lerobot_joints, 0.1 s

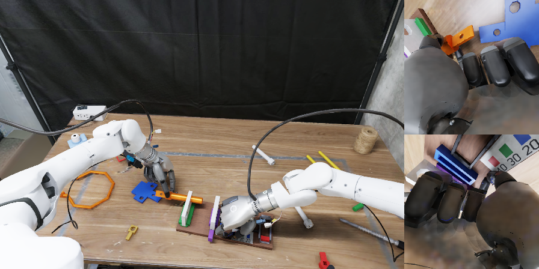R joints 6 -54 -92 -96 -54 42 -5, 378 -25 18, 18 7 -98, -17 -98 -10, 0, tips -63 -159 224, -63 -162 224, -31 -138 134, -12 -143 127, 7 -146 125. L joints -1 47 69 -75 -1 2 -57, 501 176 58, -71 -14 -69, 70 -8 -71, 25, tips -51 154 219, -52 190 220, -18 147 127, 0 152 117, 17 159 112. Camera -65 50 836, 75 2 -66, 4 -100 1
{"right_j1.pos": 6.1, "right_j2.pos": -53.7, "right_j3.pos": -91.8, "right_j4.pos": -96.2, "right_j5.pos": -54.0, "right_j6.pos": 42.0, "right_j7.pos": -5.0, "right_grip.pos": 0, "right_thumb_x.pos": -62.7, "right_thumb_y.pos": -158.7, "right_thumb_z.pos": 223.8, "right_index_x.pos": -63.1, "right_index_y.pos": -162.3, "right_index_z.pos": 223.8, "right_middle_x.pos": -30.7, "right_middle_y.pos": -137.7, "right_middle_z.pos": 134.5, "right_ring_x.pos": -12.2, "right_ring_y.pos": -142.5, "right_ring_z.pos": 127.0, "right_little_x.pos": 6.9, "right_little_y.pos": -145.6, "right_little_z.pos": 124.9, "left_j1.pos": -0.6, "left_j2.pos": 47.4, "left_j3.pos": 69.0, "left_j4.pos": -75.1, "left_j5.pos": -1.0, "left_j6.pos": 2.2, "left_j7.pos": -57.0, "left_grip.pos": 26, "left_thumb_x.pos": -50.8, "left_thumb_y.pos": 153.8, "left_thumb_z.pos": 219.0, "left_index_x.pos": -52.1, "left_index_y.pos": 189.7, "left_index_z.pos": 220.3, "left_middle_x.pos": -17.9, "left_middle_y.pos": 146.8, "left_middle_z.pos": 126.6, "left_ring_x.pos": -0.2, "left_ring_y.pos": 152.5, "left_ring_z.pos": 117.1, "left_little_x.pos": 17.2, "left_little_y.pos": 159.0, "left_little_z.pos": 111.9}

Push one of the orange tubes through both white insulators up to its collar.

{"right_j1.pos": 5.7, "right_j2.pos": -53.5, "right_j3.pos": -92.1, "right_j4.pos": -96.1, "right_j5.pos": -54.3, "right_j6.pos": 41.6, "right_j7.pos": -4.5, "right_grip.pos": 0, "right_thumb_x.pos": -63.0, "right_thumb_y.pos": -158.1, "right_thumb_z.pos": 224.2, "right_index_x.pos": -63.1, "right_index_y.pos": -162.2, "right_index_z.pos": 223.7, "right_middle_x.pos": -30.7, "right_middle_y.pos": -137.7, "right_middle_z.pos": 134.5, "right_ring_x.pos": -12.2, "right_ring_y.pos": -142.5, "right_ring_z.pos": 127.0, "right_little_x.pos": 6.9, "right_little_y.pos": -145.6, "right_little_z.pos": 124.9, "left_j1.pos": -0.5, "left_j2.pos": 47.0, "left_j3.pos": 69.2, "left_j4.pos": -76.0, "left_j5.pos": -0.9, "left_j6.pos": 3.3, "left_j7.pos": -56.8, "left_grip.pos": 0, "left_thumb_x.pos": -51.0, "left_thumb_y.pos": 153.4, "left_thumb_z.pos": 219.2, "left_index_x.pos": -52.1, "left_index_y.pos": 189.8, "left_index_z.pos": 220.3, "left_middle_x.pos": -17.9, "left_middle_y.pos": 146.8, "left_middle_z.pos": 126.6, "left_ring_x.pos": -0.3, "left_ring_y.pos": 152.5, "left_ring_z.pos": 117.0, "left_little_x.pos": 17.2, "left_little_y.pos": 159.0, "left_little_z.pos": 111.9}
